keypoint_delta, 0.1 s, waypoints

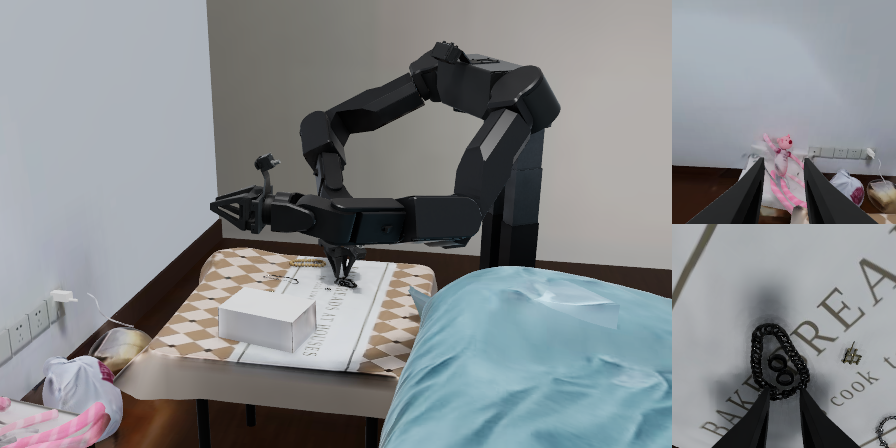R 13 805 1847, 0 100 1, -88 0 -47, 22. L -218 472 1403, -98 -5 18, 18 0 98, 29. Camera 832, 0 34 94, 100 0 0

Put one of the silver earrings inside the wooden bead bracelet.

R501499499496500497504500502 L500500499501499506499500498
